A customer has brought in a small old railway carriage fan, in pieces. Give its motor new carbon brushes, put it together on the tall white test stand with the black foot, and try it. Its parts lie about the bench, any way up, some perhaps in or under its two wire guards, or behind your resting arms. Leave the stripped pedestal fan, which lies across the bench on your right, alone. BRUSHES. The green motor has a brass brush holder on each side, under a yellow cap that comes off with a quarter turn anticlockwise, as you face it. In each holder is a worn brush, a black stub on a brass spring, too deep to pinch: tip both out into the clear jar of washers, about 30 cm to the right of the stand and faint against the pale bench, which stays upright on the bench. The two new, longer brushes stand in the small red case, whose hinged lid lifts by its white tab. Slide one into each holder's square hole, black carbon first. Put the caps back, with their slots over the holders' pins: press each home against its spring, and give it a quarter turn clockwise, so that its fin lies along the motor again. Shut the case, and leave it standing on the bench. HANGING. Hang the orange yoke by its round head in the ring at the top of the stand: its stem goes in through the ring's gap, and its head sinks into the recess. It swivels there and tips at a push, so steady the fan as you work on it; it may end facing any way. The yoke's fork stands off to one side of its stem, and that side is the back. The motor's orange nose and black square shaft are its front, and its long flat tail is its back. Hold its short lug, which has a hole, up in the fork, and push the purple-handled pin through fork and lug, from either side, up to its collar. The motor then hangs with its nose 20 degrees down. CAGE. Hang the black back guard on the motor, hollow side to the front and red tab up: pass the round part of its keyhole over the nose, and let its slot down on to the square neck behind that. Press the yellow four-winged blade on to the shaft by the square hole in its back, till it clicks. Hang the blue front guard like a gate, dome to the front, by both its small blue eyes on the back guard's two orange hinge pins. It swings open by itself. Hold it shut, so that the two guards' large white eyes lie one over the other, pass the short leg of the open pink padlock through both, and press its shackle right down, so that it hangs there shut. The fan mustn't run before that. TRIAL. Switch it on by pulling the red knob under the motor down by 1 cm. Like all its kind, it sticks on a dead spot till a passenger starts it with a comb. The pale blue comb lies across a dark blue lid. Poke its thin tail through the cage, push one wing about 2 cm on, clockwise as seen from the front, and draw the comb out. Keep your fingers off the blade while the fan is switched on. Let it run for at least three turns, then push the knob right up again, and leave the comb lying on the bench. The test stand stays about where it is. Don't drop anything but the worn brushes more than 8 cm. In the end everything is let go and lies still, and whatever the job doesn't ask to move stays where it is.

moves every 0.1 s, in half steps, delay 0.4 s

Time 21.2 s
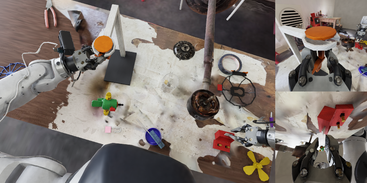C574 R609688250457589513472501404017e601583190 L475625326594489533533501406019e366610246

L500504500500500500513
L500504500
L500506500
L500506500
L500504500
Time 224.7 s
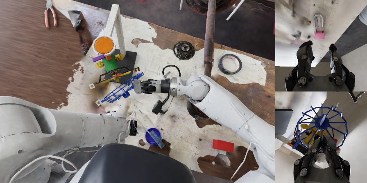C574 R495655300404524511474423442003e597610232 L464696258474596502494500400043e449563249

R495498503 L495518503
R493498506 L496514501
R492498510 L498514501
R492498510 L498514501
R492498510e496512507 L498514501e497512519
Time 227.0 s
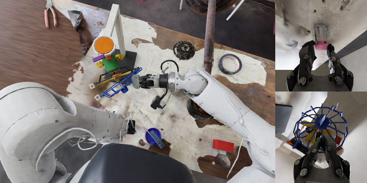C574 R493654305404524511474423442003e594613235 L462705259475597501496500400031e452569257

L508398523492502471490e345470452
L509396525489500468490e332492454
L507402519487500466490
L502416522492500463490
L495428528496498462490
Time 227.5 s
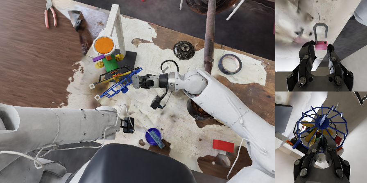C574 R493654305404524511474423442003e594613235 L463687260485599497494496400031e432560247

L487438530498496461490
L484444540504494462490
L481448544511492462490
L477452547515490463490e391606455
L476456548515490465490e406616457
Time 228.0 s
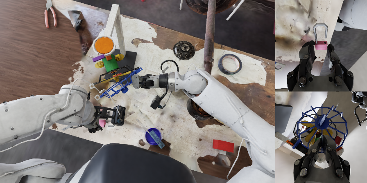C574 R493654305404524511474423442003e594613235 L462666265516598488490489401031e394566236

L477456547517492464490
L476468550520492466490
L474478550520492466490
L472488549518492466490
L468494550520492468490
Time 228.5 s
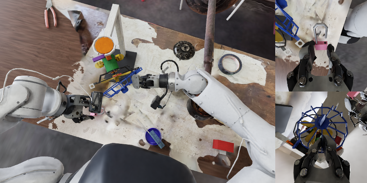C574 R493654305404524511474423442003e594613235 L456654276547589499495502400031e368588224

L466504551520492468490
L466508551520490468490
L469524546517492471490
L473534538512494474490
L479534530508496477490
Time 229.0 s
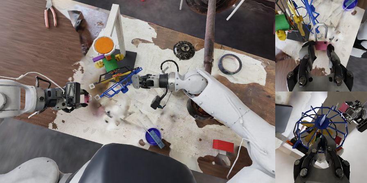C574 R493654305404524511474423442003e594613235 L450651288570569517503522402031e361602212

L481530524506496484490
L484526519505498486490
L488520518503498489490
L490518515502498493490e500494515
L493514512503498495490e501490512
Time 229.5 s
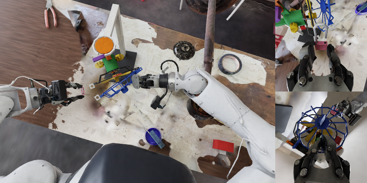C574 R493654305404524511474423442003e594613235 L443657298583548528513533406031e360610208

L492516508501498496490
L492514508503500495490
L492512508503500495490
L492512510501498496490
L494510508
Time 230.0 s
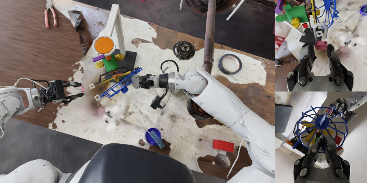C574 R493654305404524511474423442003e594613235 L442661301586540531516535408031e359611211

L495506503
L497502503
L497502503
L497502503
L497502503
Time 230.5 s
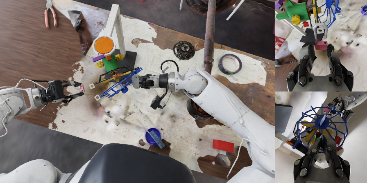C574 R493654305404524511474423442003e594613235 L441664302588536531518536408031e359612213

L497502503
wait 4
R498502501
R498504501
R498508501499500502498
R499510504
R498512507
R498512507499500502498
R500514506
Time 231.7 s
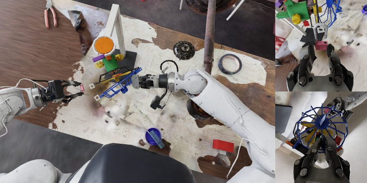C574 R493655305404524511474423442003e594613235 L440664303588536532518536408031e359612213

R500516506499500502498
R500514506
R499514504499498502498
R501510504
R501506502
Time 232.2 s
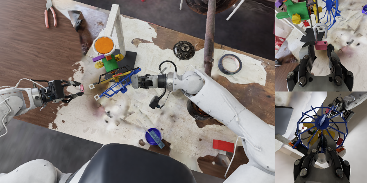C574 R492657306403522510476421443003e593615237 L440664303588536532518536408031e359612213

hold
hold
hold
R497500503499510502498 L507498504
R491498506497516505498 L514498507
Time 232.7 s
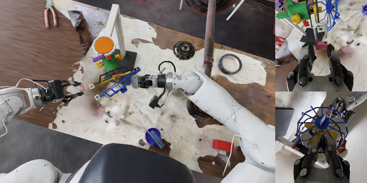C574 R492660306403521509477421443003e592617238 L440664303588536532518536408031e359612213

R496500501497510503498 L512496505
R499498502497510503498 L511496503500498500490
R499498504497512503498 L512496505
R497498503499512502498 L516494504
R499498502499508502498e498484499 L511494503
R499498502497512505498e499482496 L506496500
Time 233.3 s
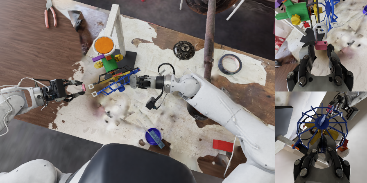C574 R490659308403519517475419447003e593617237 L442664304587537532519536408031e359612214

R496498507497518505498 L502496501
R496500501497510503498 L502496499
hold
hold
hold
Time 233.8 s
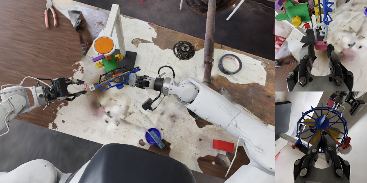C574 R489658309405515528473416452003e594615236 L444664305587537533519535408031e359612215

hold
hold
hold
hold
hold
L505500503
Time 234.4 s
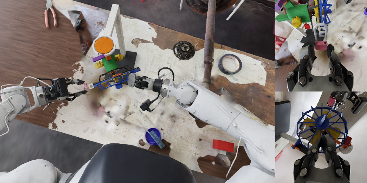C574 R489658309406514530472416454003e594614235 L444664305587537532519536408031e359613216

R498502501499500498499 L509500504498498501490
L514498505
L514498505
L516498506
L519500507
L520500507
L520502507
L512506505
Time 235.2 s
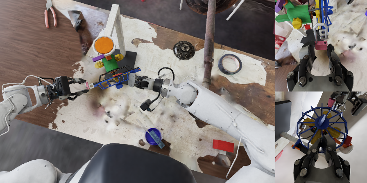C574 R489658310406515530472416454003e594614235 L446663306587537533520535408031e358613217

L503510503
L497514505
L497516505
Re496490501 L497514503
Re496488501 L497514503
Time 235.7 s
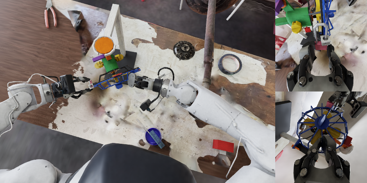C574 R489658309406515530472416454003e594614235 L450664308587537533520535408031e358614220

L497516505
L497516505
L499510502
L500506500
hold
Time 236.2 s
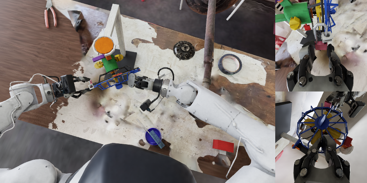C574 R489659309406516530471416454003e593613236 L449667309587537533520535409031e358615222

hold
hold
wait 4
R500500500500500500514
R500500500500500500512
R500500500500500500508
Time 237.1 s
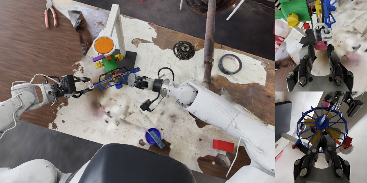C574 R489659309406516530471416454003e593613236 L449668309587537533520535408031e358615223

hold
hold
hold
R507506486499498498500
R511512472497494497500
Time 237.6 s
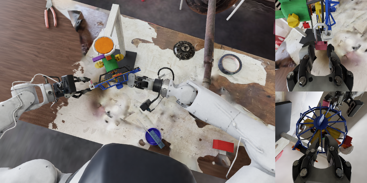C574 R489659309406515530471416454014e593613235 L449668309587537533520535408031e358615223

R515516465497492495500
R515514465498492494500
R497504466491500498500
R479496468486506502500
R460488459479510506500
R453484455473516507500
R463484462483510505500
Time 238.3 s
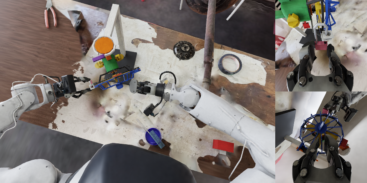C574 R491661303405519526471415455014e596612233 L449668309587537533520535408031e358615223

R462484465483508505500e492480500
R454482467473516507500
R441482458469516506500
R443480464471516508500
R445480471471514508495
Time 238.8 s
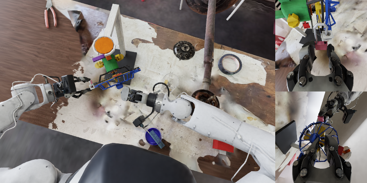C574 R482659294408520533471408475014e596609231 L449668309587537533520535408031e358615223

R448482475469514508495
R450480484469516508500
R449480489469516508500
R451480496471516508500
R452482500471516508500e458482522
